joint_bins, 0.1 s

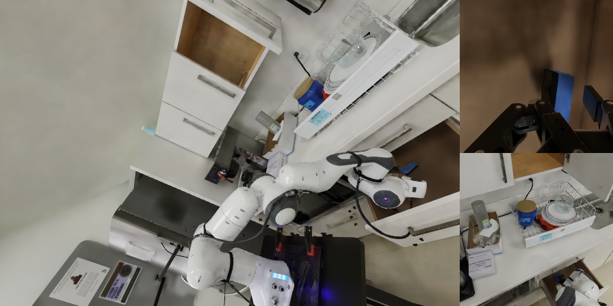R joints -44 96 13 -64 98 151 -69, 577 -284 -299, 71 20 -67, 65 18 74, 42. Camera -12 -768 574, 50 85 -16, 30 -35 -89

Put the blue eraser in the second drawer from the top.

130 131 127 132 127 129 130 156
